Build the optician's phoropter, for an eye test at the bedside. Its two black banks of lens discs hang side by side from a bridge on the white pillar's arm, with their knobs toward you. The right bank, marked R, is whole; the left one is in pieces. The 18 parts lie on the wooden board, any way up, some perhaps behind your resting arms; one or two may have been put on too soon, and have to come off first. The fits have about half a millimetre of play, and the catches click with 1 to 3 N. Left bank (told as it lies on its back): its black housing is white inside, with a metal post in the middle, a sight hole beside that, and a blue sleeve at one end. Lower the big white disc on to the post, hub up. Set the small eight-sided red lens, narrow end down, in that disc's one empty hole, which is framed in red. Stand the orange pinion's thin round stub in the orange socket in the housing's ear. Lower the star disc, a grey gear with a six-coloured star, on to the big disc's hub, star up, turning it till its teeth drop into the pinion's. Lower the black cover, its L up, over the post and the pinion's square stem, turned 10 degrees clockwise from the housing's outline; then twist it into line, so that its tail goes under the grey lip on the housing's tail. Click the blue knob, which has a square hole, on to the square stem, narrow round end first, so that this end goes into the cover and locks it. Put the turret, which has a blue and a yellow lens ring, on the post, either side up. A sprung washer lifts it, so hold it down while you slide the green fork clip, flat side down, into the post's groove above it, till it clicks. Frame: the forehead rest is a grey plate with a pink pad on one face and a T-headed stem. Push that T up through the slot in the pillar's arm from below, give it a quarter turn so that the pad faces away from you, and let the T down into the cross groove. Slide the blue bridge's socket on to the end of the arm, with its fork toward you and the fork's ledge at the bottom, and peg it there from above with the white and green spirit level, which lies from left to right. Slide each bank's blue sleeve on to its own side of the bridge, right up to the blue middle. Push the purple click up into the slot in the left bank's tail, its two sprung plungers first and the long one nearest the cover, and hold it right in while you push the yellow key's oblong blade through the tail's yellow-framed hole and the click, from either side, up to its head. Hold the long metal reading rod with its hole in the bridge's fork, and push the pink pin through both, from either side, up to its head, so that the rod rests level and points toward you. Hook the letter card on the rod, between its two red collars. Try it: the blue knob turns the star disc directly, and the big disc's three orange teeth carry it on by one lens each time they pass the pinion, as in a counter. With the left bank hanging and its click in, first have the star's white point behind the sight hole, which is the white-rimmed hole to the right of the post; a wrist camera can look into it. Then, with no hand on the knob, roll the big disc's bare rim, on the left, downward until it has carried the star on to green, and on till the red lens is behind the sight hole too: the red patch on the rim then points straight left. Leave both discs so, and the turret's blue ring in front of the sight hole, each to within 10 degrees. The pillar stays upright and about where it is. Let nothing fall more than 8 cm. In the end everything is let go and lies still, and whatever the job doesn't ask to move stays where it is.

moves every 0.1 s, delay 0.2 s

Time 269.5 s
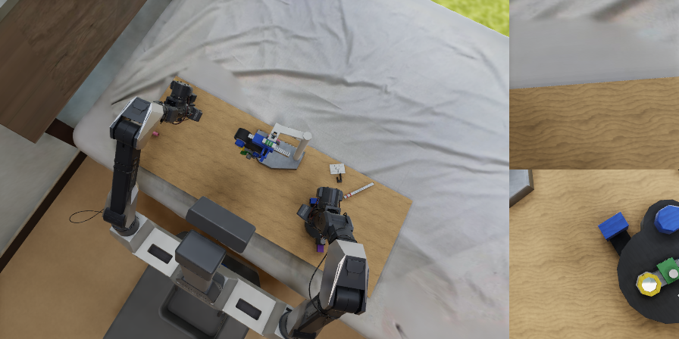C577 R549762265489599512583515446044 L440780381524585547588502452035

R547524458486493497500 L459528529512461497500
R547525458486494499500 L466525523510469498500
R546524458486494500500 L472522519509476498500
R546525458485494502500 L483515510505487499500
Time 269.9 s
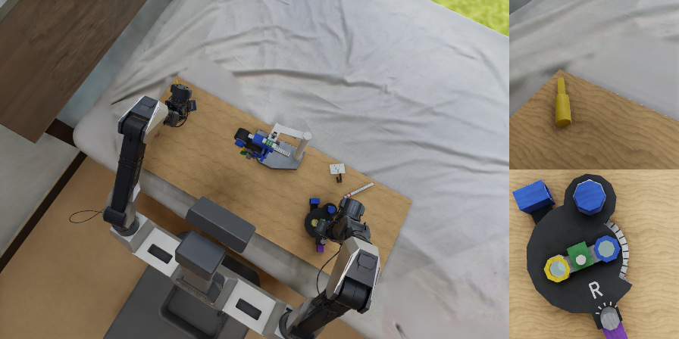C577 R567770251496600495591502458044 L425788394493575566600501508035

R546525458486494503500 L490510503501496501500
R544524459487495504500 L494504500
R542523459487496506500 L495501501
R535520467489497506500 L495501501
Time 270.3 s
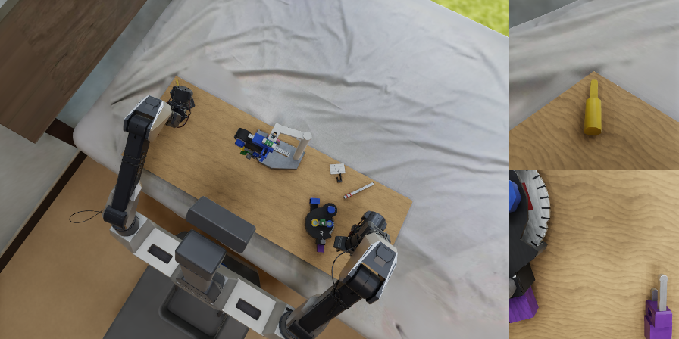C577 R584779235496597476596497471044 L421792397484571569597499523035

R528517472491498505500 L495501501
R514510484495499503500 L496501501
R505505493 L497501500
R501501498 L499501500
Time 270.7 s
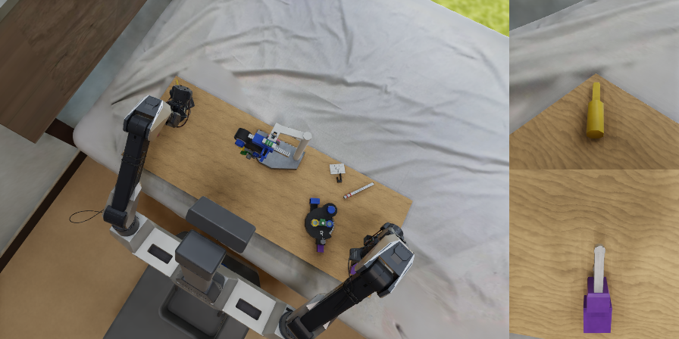C577 R596785225492593464597500477044 L420792397484570569597499524035

hold
hold
hold
hold
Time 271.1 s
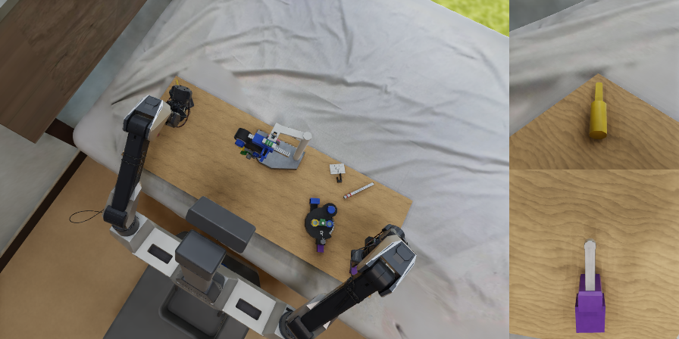C577 R598786223491592463597500477044 L419792397483570569597499524035

R498507496 L497505508507501502500
R496514492500501500500 L495509515513502503500
R495519489 L492518515513502504500
R496519490 L491522512509501504500
R497516491 L492519511507500503500
R497514493 L495514511505500501500
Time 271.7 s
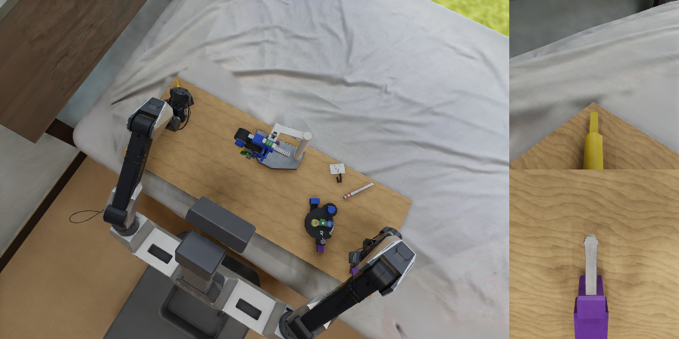C577 R597791221491593463597500476044 L418793404483556581598499521035

R498512494 L497510510
R498511495 L498508508
R498509495 L498506507501501500500
R499507496 L499505505
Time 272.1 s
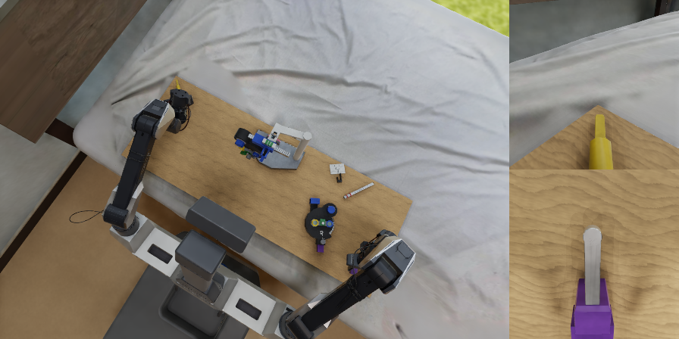C577 R596795219491593463597500476044 L416798408482551584598499522035

R499507496 L498505504
R499508496 L499504506
R498508496 L499504506
R499506497 L499504504
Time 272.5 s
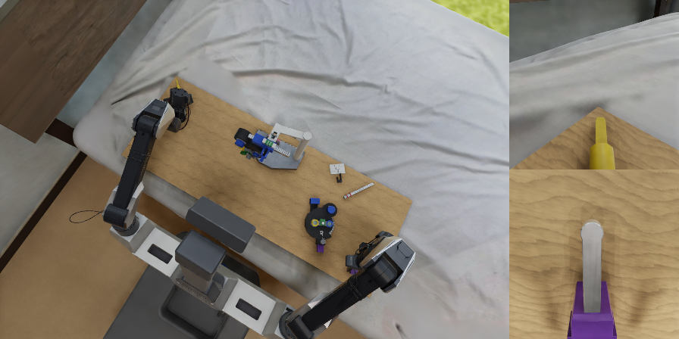C577 R596798218491593463597500476044 L416799411482550585598499521035

R499503498500501501460 L500503501499500500464
R500502499501501500460 L500502500499500500464
R500501499500501500471 L501500500500500500479
R500501499500500500478 L501500500500501500486
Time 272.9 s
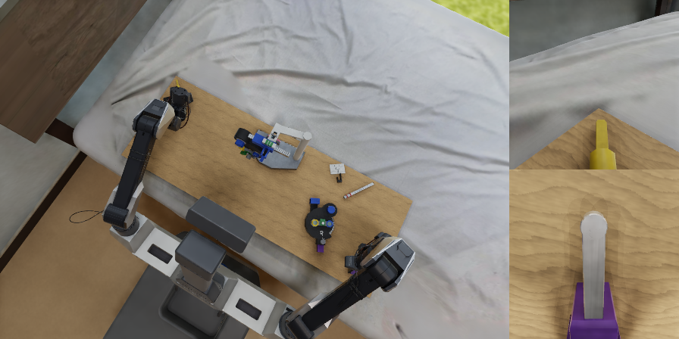C577 R596799217491592463597500476026 L415800412482550585598499521017

R500501499500500500478 L501500500500501500486
R500501499500500500478 L501501499500500500486
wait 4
R501492500 L500492500
R501483501 L500483500
R497474505501499498490 L503474498499503501490
R495469511502497495490 L507466497498506502490
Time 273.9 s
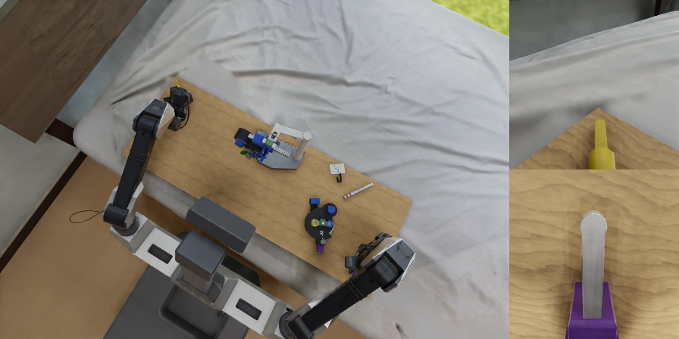C577 R596799217491592463597500476023 L415800412482550585598499521014

R485469520502495491490 L516467488494514504490
R476472529503492489490 L525470481490521506490
R466477540507488486490 L532475471487529508490
R461480547510488484490 L537477466486535509490
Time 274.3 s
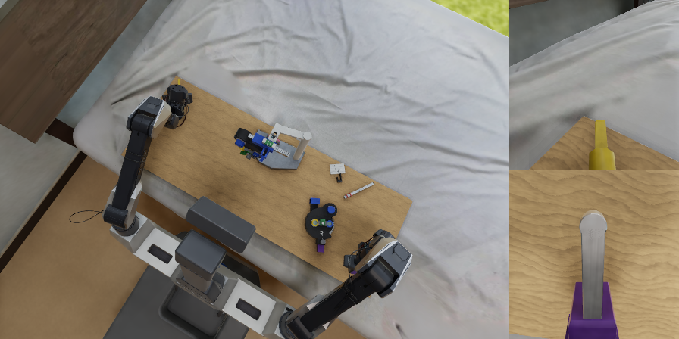C577 R592789220498593463597493478023 L419792407491558581600506506014

R455484549512487484490 L539479462486538507490
R454487550514487485490 L539479461487539505490
R452493548515487487490 L539480461489540503490
R452498548515488488490 L540481461491540501490
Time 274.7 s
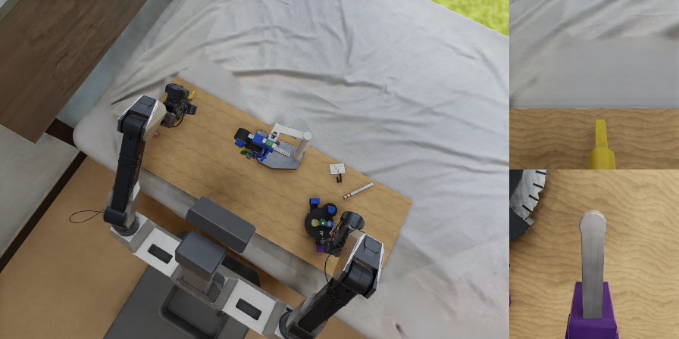C577 R580784234520594472596475486023 L431789395517573566591514461014

R451501547516489488490 L541481461493540498490
R450502547518490489490 L542482460493540495490
R449504545518491491490 L542485459494539491490
R449504545518492493490 L542487458494537489490
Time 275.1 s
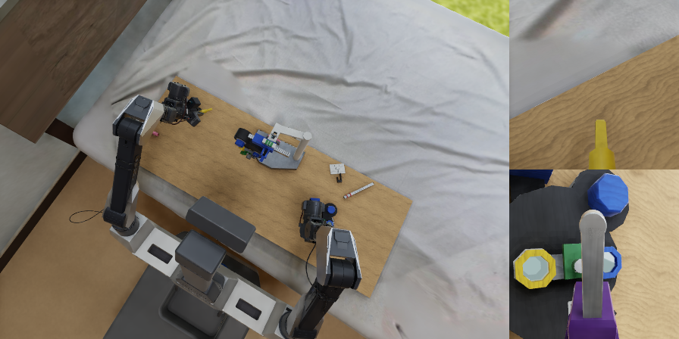C577 R562782255544590500589457489023 L448784375549582529546505411014

R449504545519493494490 L541489457495535486490
R450504546521494495490 L542491456495534484490
R450504545521495497490 L539493457496531483490
R450505543521497498490 L538494458496528481490
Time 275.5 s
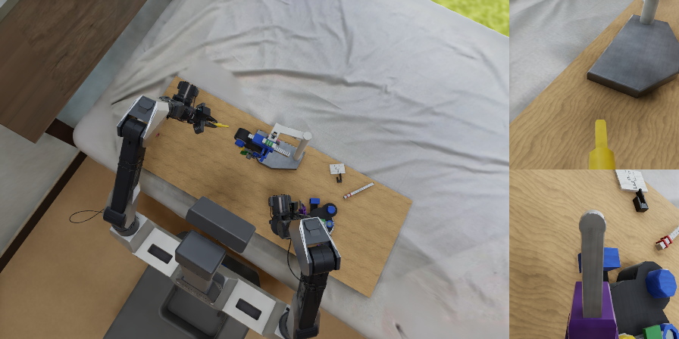C577 R545782273553581527585450482023 L465777358569572492493496400014

R450505543521498500490 L531496465497521484490
R450506543521497502490 L525498472497515487490
R451507542522498504490 L514499484498508493490
R452510541521500505490 L506501494499503498490
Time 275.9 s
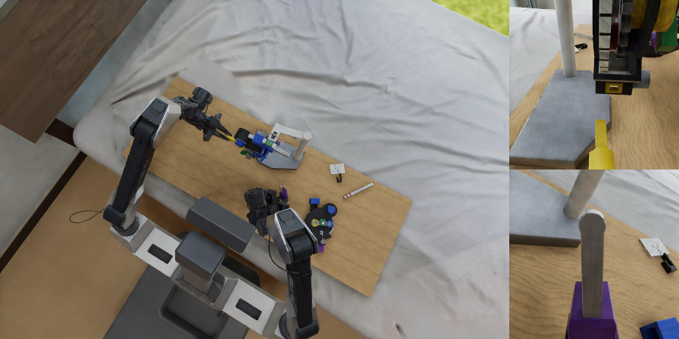C577 R530783288554569548584454471023 L477774345576555466461498408014

R452516540520500507490 L501500499
R452520541520499509490 L501498500
R455523537519499510490
R457524535518499510490
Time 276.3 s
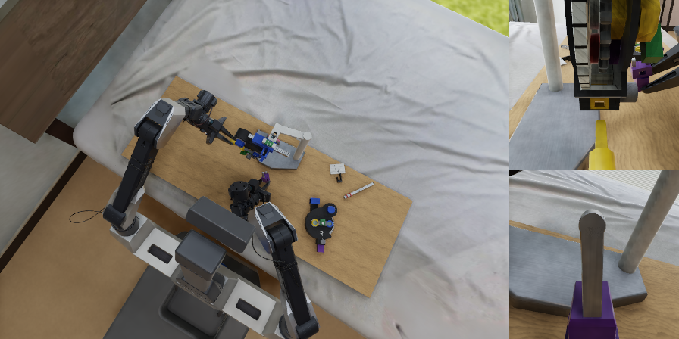C577 R510785308549553569587475457023 L480775341577550460454499411014

R464522528515499507490
R470519522512500506490
R482512510506500503490
R491505503
